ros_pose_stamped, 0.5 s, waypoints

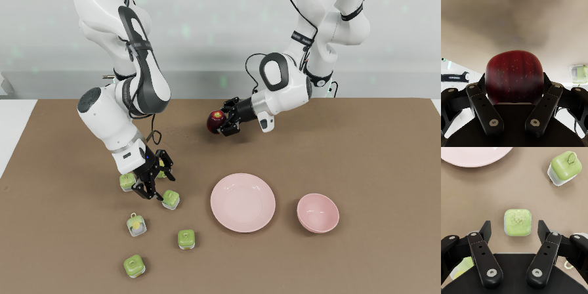R 604 -195 77, 19 43 -88, 90 -44 -2, 69. L 335 -48 63, -9 -82 -57, 99 -11 -1, 76. Camera 1042 -65 880, -59 3 -81, 3 100 2
right_pose: {position: {x: 0.6043, y: -0.1946, z: 0.0774}, orientation: {x: -0.824, y: -0.513, z: -0.199, w: 0.134}}
right_gripper: {position: 0.0686}
left_pose: {position: {x: 0.3348, y: -0.0483, z: 0.0627}, orientation: {x: 0.657, y: 0.595, z: -0.348, w: 0.306}}
left_gripper: {position: 0.0757}

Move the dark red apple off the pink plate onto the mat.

right_pose: {position: {x: 0.6138, y: -0.1876, z: 0.0553}, orientation: {x: -0.823, y: -0.513, z: -0.206, w: 0.131}}
right_gripper: {position: 0.0685}
left_pose: {position: {x: 0.3212, y: -0.0454, z: 0.0460}, orientation: {x: 0.659, y: 0.594, z: -0.343, w: 0.308}}
left_gripper: {position: 0.0349}
